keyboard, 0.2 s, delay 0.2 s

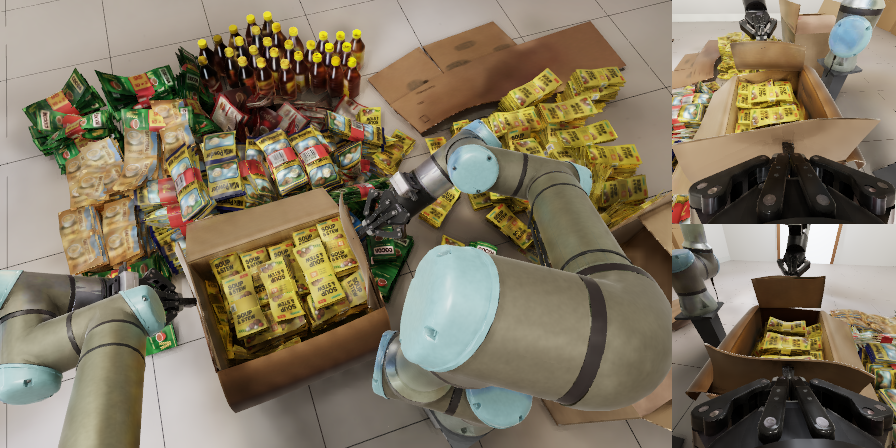R 53 858 371, -72 59 -37, -45 0 89, 0. L -288 850 220, 68 72 15, 21 0 -98, 0. Camera 1247, 0 91 42, 100 0 0

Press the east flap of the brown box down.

R> a9 f5 s4 l1 x1 L> d9 f7 w3 j1 x1
